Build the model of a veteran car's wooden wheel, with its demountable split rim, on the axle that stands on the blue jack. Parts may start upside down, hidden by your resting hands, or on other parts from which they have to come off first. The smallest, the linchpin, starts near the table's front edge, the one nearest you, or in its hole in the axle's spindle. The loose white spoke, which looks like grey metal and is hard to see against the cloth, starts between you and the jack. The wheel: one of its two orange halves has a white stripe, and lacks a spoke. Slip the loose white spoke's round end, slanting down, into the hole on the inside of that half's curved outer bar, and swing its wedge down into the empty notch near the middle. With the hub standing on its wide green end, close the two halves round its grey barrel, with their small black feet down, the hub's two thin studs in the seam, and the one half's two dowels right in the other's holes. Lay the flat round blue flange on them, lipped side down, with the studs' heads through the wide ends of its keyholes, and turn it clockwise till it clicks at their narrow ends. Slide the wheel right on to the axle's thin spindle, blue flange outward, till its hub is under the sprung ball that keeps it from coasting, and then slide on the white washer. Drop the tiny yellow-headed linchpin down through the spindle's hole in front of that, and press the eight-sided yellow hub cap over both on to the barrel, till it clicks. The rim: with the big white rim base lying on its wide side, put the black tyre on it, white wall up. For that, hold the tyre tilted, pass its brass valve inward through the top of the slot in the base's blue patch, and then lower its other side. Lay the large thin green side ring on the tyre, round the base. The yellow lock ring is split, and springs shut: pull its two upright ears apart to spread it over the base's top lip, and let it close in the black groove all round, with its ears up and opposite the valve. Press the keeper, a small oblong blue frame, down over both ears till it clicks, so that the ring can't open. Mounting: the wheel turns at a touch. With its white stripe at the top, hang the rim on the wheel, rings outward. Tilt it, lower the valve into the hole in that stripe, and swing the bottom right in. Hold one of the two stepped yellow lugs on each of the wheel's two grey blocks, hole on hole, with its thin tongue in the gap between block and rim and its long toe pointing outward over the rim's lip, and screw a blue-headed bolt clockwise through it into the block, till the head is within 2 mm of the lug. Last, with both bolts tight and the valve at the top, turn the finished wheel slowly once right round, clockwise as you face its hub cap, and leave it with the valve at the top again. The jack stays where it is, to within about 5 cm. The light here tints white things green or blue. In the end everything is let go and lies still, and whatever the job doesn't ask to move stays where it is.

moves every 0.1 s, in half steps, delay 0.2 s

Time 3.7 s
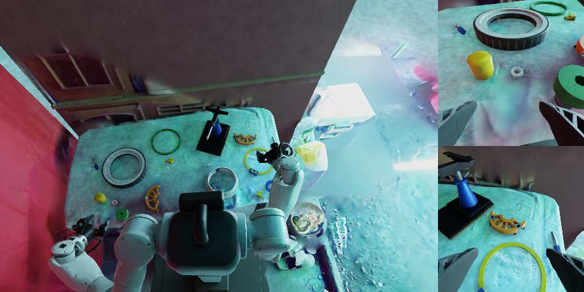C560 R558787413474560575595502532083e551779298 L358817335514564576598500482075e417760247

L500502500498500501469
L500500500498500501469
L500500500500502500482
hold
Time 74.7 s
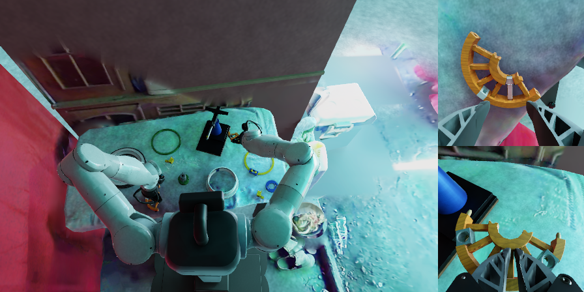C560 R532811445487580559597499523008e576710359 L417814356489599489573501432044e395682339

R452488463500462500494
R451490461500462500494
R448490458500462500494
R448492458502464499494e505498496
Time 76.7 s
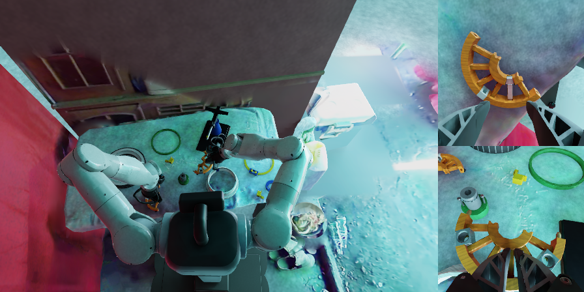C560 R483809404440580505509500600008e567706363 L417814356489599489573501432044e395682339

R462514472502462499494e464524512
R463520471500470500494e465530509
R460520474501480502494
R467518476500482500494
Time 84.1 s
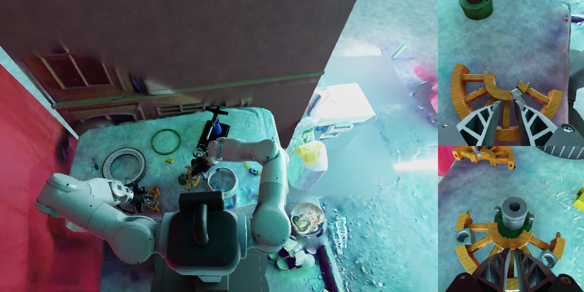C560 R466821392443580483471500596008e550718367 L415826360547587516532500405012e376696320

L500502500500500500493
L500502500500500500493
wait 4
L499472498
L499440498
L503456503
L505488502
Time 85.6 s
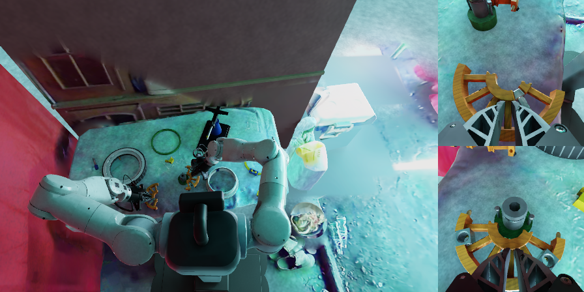C560 R466821392443580483471500596008e550718367 L415818361547587516533500405008e377690319

L601500624503506501493e572510612
L633506602500506494493e574524600
L607508558499506492493e552524564
L546506519e520512525
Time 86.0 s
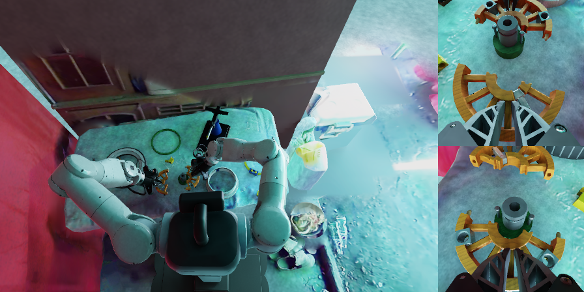C560 R466821392443580483471500596008e550718367 L426817379545588516531502405008e386690334

L507504502
hold
hold
hold
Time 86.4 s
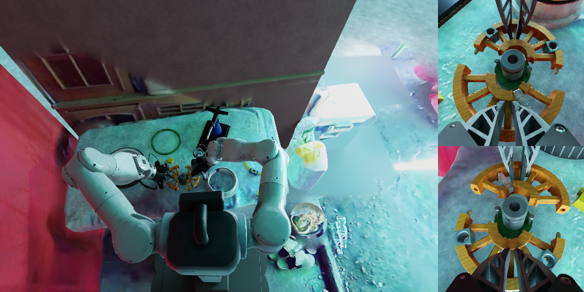C560 R466821392443580483471500596008e550718367 L439818386548586515529500404008e393693342

L502504499
L503506501
L505506502
L505504502
L504506500
L505506502
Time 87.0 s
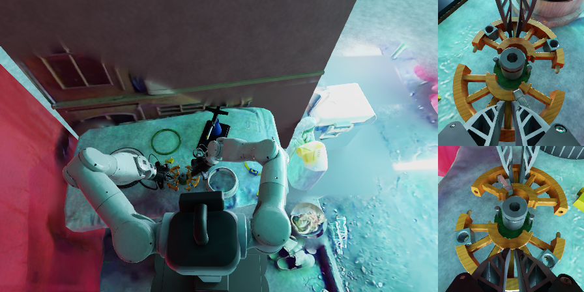C560 R466821392443580483471500596008e550718367 L439819386548586514529500404008e393693342

L505506502
L505506502
L505504502
L505500502
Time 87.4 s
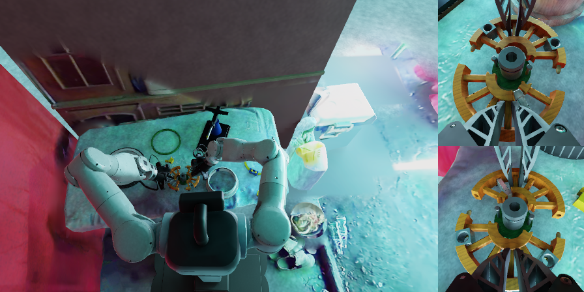C560 R466821392443580483471500596008e550718367 L440821386548586514529500404008e394695343

hold
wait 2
R496500500 L504500500
R494500500 L507500502502498499493
R494502500 L508502499
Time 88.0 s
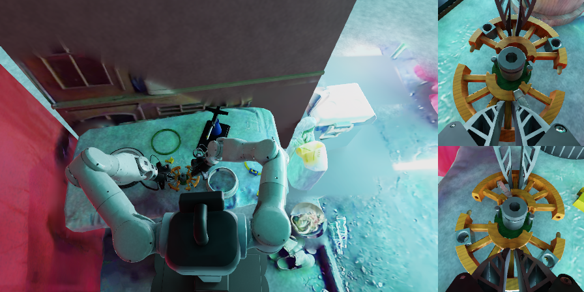C560 R466821392443580483471500596008e550718367 L440821386548586515529500404008e394695343

R494502500 L506502498
R494502500500498500494 L504502499502498499493
R492502501 L506502500
R492502501 L507502497
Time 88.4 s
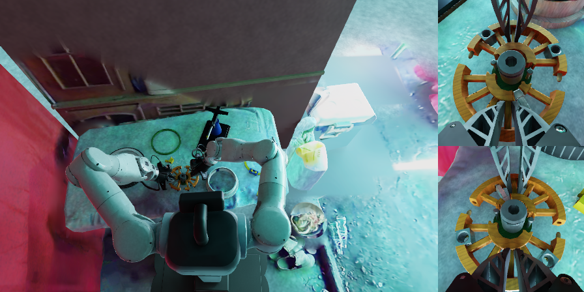C560 R465822392443580483470500595008e548718367 L442821387549586516530501405008e394695343

R494500500 L504502500501498497493
hold
hold
hold
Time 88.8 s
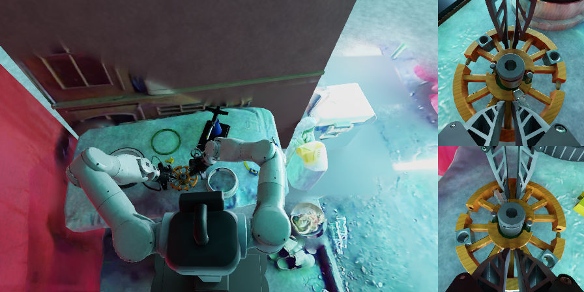C560 R463822392443580482470499595008e547719367 L443822387549585517531502405008e394696344

hold
R497502499 L500500500
R497502497 L502500499
R495500498 L506500500
R493500498 L506500500
R493500498 L506500500
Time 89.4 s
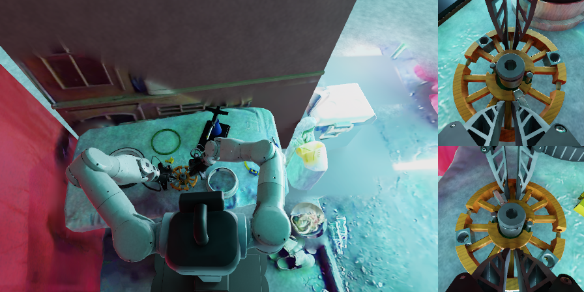C560 R463822392443580482470500595008e547719367 L443822387549585518531502405008e394696343

R491500499 L508500499
R491500499 L511500500
R489498498 L513498499
R492498497 L508498499
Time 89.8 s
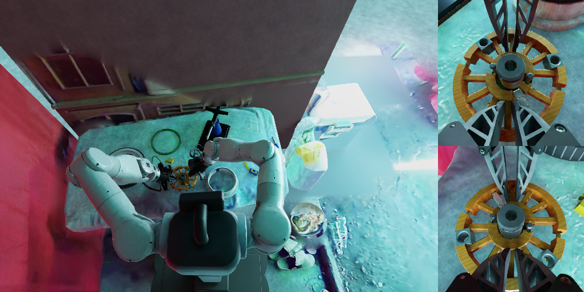C560 R462822392443581482470500595008e546719367 L443822387549585518532502405008e394696344

hold
hold
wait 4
R498500501501500502514 L503500501500500500514
R498500501501500502505 L503500501500500500505
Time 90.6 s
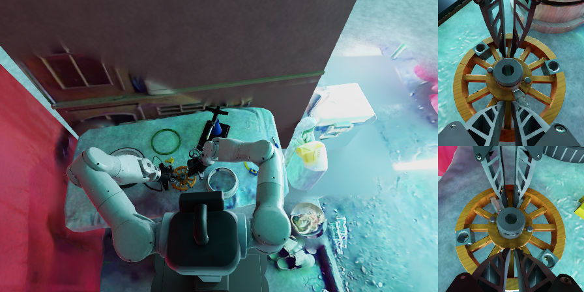C560 R461822392443580482470500595008e546719367 L444822387549585518532502405008e394696344

hold
hold
hold
hold
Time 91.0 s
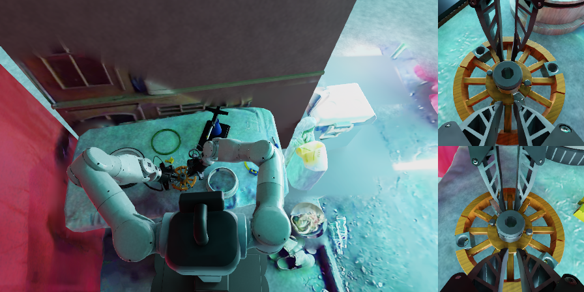C560 R461822392442580482470499595012e546719367 L445822387550585518531502405013e394696344

hold
R510490503 L492490497
R517480504 L485478495
R525464510 L478462491
R532454511 L472454489
R528460511501500497518 L478462491500502500517
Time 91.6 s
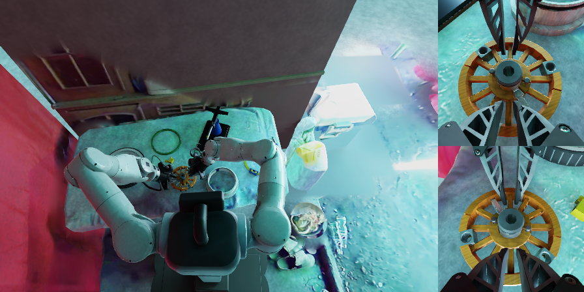C560 R463819392442580482470499595012e548717367 L443819386549585518532502405013e393693342

R517472506501500497518 L485472493500502500517
R514478503500498500525 L487476494500500500525
R517478504500500500517e522492496 L487476494500500500517
R510486503500500500508 L492486495498500501509
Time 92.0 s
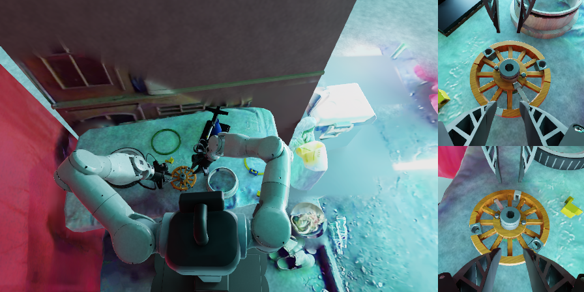C560 R468812394443580483470499595033e553712367 L439811385550585518531502405032e390688337

R500492500 L497496497
hold
hold
hold
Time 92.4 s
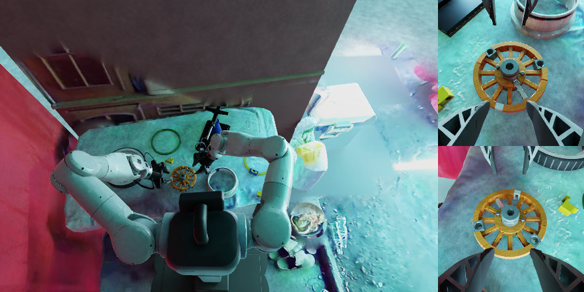C560 R470810394443580483470499595045e557710366 L438809384549585517531501405044e389686335

R534474494500500500510
R570448486500502500510
R579456489499512498510
R571476484499518498506
R558488484499518498500e570494465
R561490486499522496505e571500460
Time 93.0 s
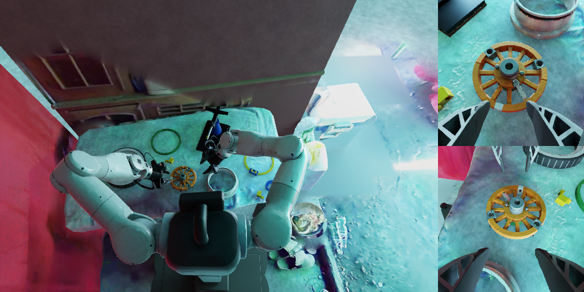C560 R480803393442580485473499596057e566704363 L438809384549585517531501405044e389686335

R561488486499526498500
R554490486499522498500
R556494485497522499500
R565494486497524499500
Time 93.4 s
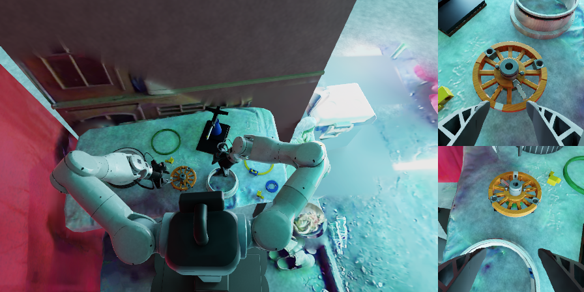C560 R495801390442582495491500600064e583703353 L438809384549585517531501405044e389686335

R569496485499524498500
R567496485499524498508e558514433
R569500485499524498508e557520429
R567500485499524498505
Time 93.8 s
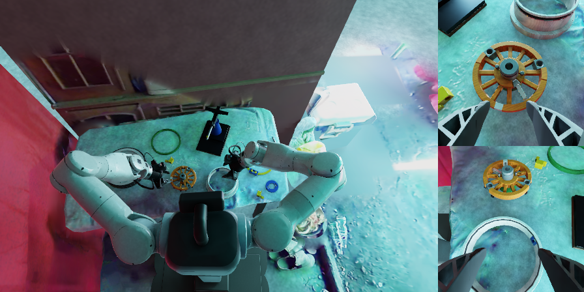C560 R509799387443582504509501600066e594702343 L438809384549585517531501405044e389686335

R539500490499514498500
R541500491500514500500
R560500488499520498500
R572504486497524497500
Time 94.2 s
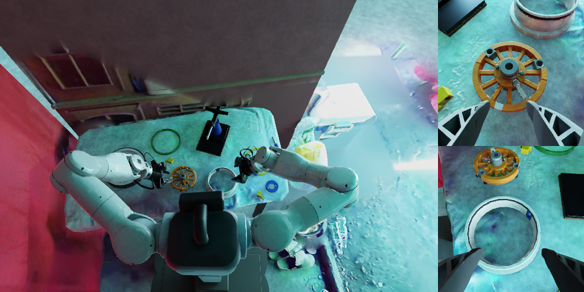C560 R519799385445583511521501598072e602705332 L438809384549585517531501405044e389686335

R540500491500514500500
R541504491500514500508
R557506487499520498508
R572508486499524496500
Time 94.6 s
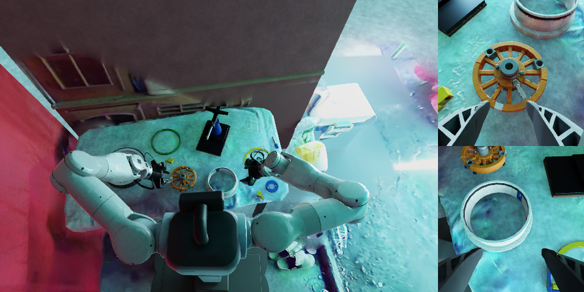C560 R532800383448584518535501594074e608707318 L438809384549585517531501405044e389686335

R540502491499514498500
R539504490498516501500
R557508487499522498500
R566512488499524496500
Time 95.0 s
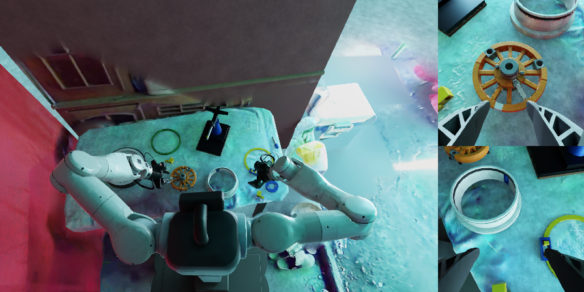C560 R543801381453585525547501588080e610710306 L438809384549585517531501405044e389686335

R563512487499526498500
R568512487499528498500
R555512488499524498500e499494464
R555516492499526498500e498488473
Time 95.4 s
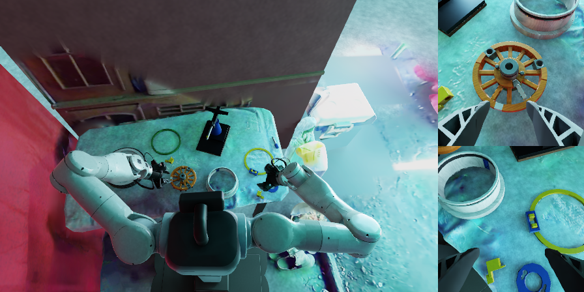C560 R556803378459585532562501578080e611713294 L438809384549585517531501405044e389686335

R559524486497526497500
R549520488497522497500
R533524490497512499500
R527528492
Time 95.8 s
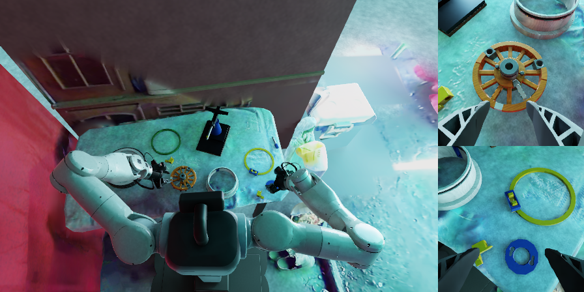C560 R566806377466586538574500567080e611713288 L438809384549585517531501405044e389686335

R525528493
R519522493500502500500
R514518492
R515516494
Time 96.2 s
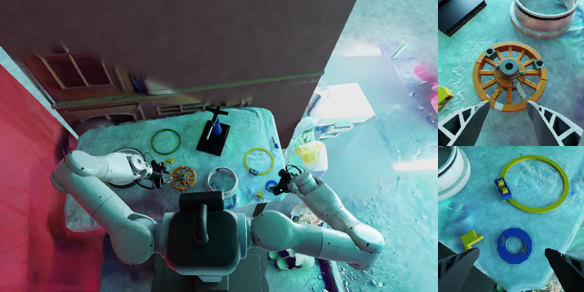C560 R573810376468586540578500563080e610713287 L438809384549585517531501405044e389686335

R513514495497502499500
R509512496
R509512496
R509512496
